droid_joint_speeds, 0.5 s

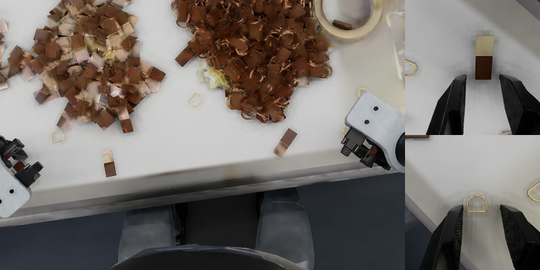R joints 7 -53 -1 -28 3 47 57, 188 -208 12, 26 37 -89, 82 -58 0, 33. L joints -2 77 -8 11 26 -57 -68, 144 295 12, -10 -9 -99, -65 76 0, 30. Camera 133 -6 715, 8 3 -100, -1 -100 -3

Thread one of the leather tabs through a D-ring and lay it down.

[0.03, 0.01, 0.01, 0.01, -0.02, -0.03, -0.02, 1.00, 0.01, -0.02, 0.00, 0.01, 0.03, -0.01, 0.02, 1.00]
